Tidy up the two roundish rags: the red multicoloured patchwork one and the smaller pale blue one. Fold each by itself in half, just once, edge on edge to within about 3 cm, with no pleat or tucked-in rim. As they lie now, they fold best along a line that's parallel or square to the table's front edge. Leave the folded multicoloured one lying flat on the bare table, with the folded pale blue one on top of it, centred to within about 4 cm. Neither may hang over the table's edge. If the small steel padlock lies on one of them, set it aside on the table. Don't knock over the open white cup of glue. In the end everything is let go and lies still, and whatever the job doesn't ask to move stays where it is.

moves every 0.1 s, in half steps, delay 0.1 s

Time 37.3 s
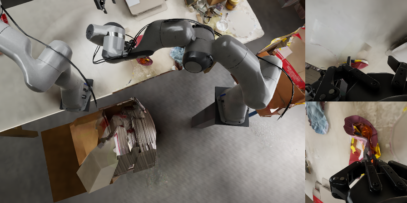C578 R471776388549586517421552466009e548685345 L437754444525593472549513586088e335663382

R486534512507500503491
R488530511507502500491
R491528511507502500491
R492526510507502500491e491532494
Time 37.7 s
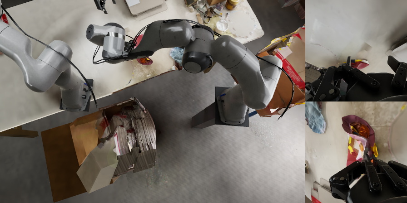C578 R470777388548586517421551466009e548686345 L437754444525593472549513586088e335664383

R494524509507502500491
R494524509507502500491
R494524509507502500491
R495522511507502500491
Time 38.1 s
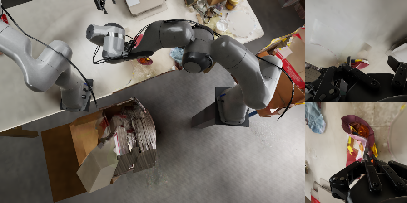C578 R470778388548586517421551466009e548687345 L437754444525593472549513586088e335664383

R495520511507502500491
R497516509506500498491
R500514510
R501514509
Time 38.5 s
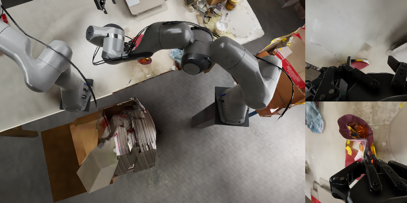C578 R469779388548586517421551467009e547688344 L437754444525593472549513586088e335664383

R501514509
R501514509
R503514508
R503514508
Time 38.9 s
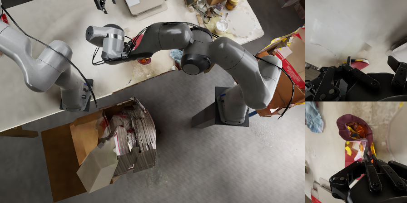C578 R469779388548586518421551467009e547689344 L437754444525593472549513586088e335664383

R504512509
R504512509
R504512509
R504512509
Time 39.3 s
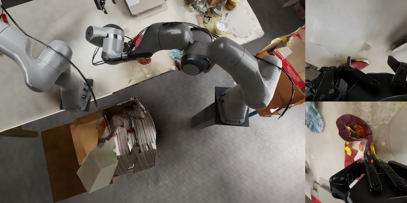C578 R468779388548586518421551467009e547689344 L437754444525593472549513586088e335664383

R506512508
R506512508
R506512508
R506512508
R506512508
R506512508
R506512508
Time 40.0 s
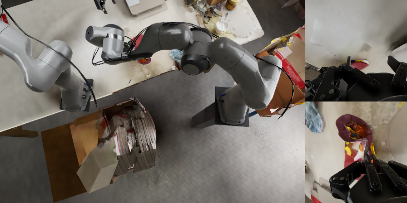C578 R468779388548586518420551467009e547689344 L437754444525593472549513586088e335663383

R506512508
R506512508
R506512508
R506512508
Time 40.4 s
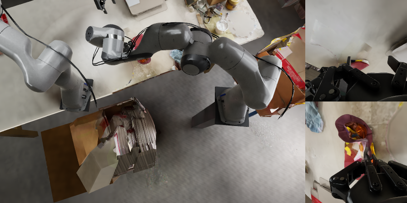C578 R468779388548586518421551467009e547689344 L437754444525593472549513586088e335663383

R506512508
R506512508
R506512508
R506512508
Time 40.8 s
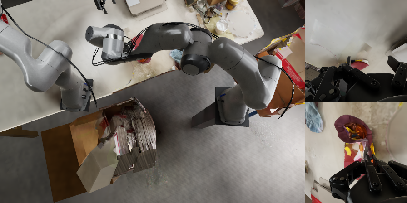C578 R468779388548586518421551467009e547689344 L437754444525593472549513586088e335663383

R506512508
R506512508
R506512508
R506510508
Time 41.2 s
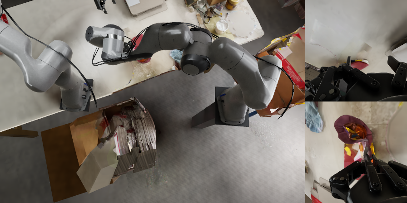C578 R468779389548586518421551467009e547689344 L437754444525593472549513586088e335663383

R506510508
R506510508
R506510508
R507510507
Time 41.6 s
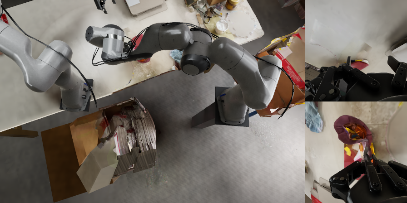C578 R468779389548586518421551467009e547689344 L437754444525593472549513586088e335663383

R507510507
R507510507
R507510507
R507510507
R507510507
R507510507503502498536
R507510507502502499536
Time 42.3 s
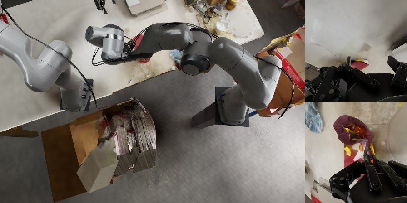C578 R468779389548586518421551467010e547690344 L437754444525593472549513586088e335663383

R507510507502502499535
R503500508503500501526
R499486506503500501517
R497478502501500502509
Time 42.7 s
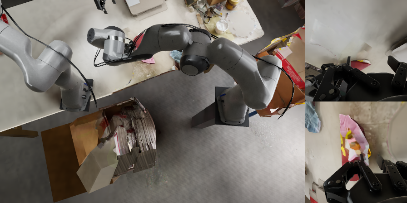C578 R469783389549585519421552468040e546691344 L437754444525593472549513586088e335663383

R497480499
R501484497
R502488496
R505494494
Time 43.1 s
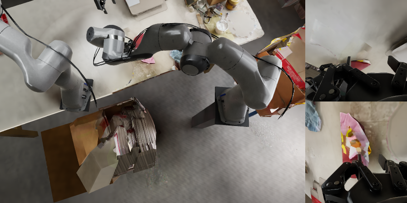C578 R468781390547586519420551468046e546691344 L437754444525593472549513586088e335663383

R508498494
R508502494
R508502494
R499462491495500511500
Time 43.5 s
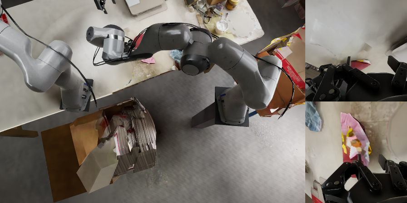C578 R468781390548586519420551468046e547689344 L437754444525593472549513586088e335663383

R489424491490500524500
R507420500485500535500
R521434502484502530500
R555456506482502534500
